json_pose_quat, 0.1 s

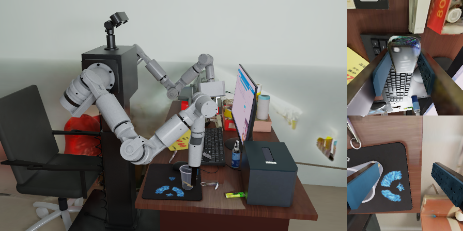R 422 -399 112, -2 3 -100, -7 -100 -3, 70. L 509 347 126, 13 -28 -95, 99 4 13, 32. Camera 446 -1434 743, -10 93 -34, 99 10 0
{"right": {"position": [0.422, -0.399, 0.112], "rotation": [0.016, -0.999, 0.034, 0.012], "gripper": 0.070}, "left": {"position": [0.509, 0.347, 0.126], "rotation": [0.145, 0.689, 0.708, -0.053], "gripper": 0.032}}

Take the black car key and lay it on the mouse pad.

{"right": {"position": [0.444, -0.350, 0.128], "rotation": [0.034, -0.990, 0.133, 0.026], "gripper": 0.052}, "left": {"position": [0.485, 0.284, 0.124], "rotation": [0.141, 0.699, 0.697, -0.069], "gripper": 0.021}}
